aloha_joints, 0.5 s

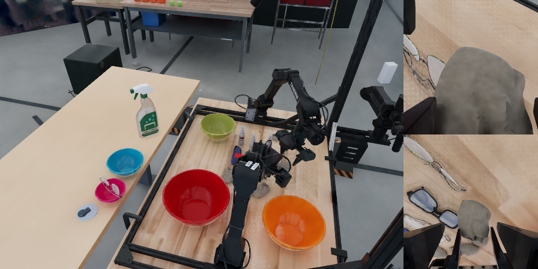R joints 27 120 101 -67 14 72, -154 -69 115, 18 16 -97, -70 72 -1, 73. L joints -4 117 58 26 33 19, -127 -31 84, -59 -67 -45, -75 66 0, 54. Camera -33 887 981, 21 -74 -64, -96 -27 0
[-0.062, 2.034, 1.015, 0.460, 0.570, 0.338, 0.67, 0.464, 2.093, 1.766, -1.177, 0.236, 1.257, 0.91]

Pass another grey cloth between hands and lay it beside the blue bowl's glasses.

[-0.111, 1.992, 0.966, 0.456, 0.448, 0.275, 0.59, 0.474, 2.084, 1.866, -1.287, 0.238, 1.267, 0.92]
